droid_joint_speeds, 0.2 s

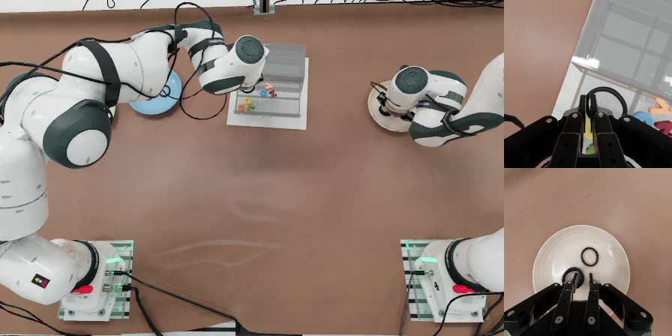R joints 13 18 -2 -139 -60 160 111, 501 -439 25, 27 -26 -92, -68 -73 1, 28. L joints -26 41 -17 -93 41 136 -84, 578 80 76, 32 11 -94, 26 -97 -2, 7. Camera -44 20 1046, 32 3 -95, 0 -100 -3

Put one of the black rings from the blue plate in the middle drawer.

[0.00, -0.01, 0.00, 0.00, 0.00, 0.00, 0.00, 0.69, -0.01, 0.02, 0.02, 0.01, 0.00, 0.02, -0.01, 1.00]
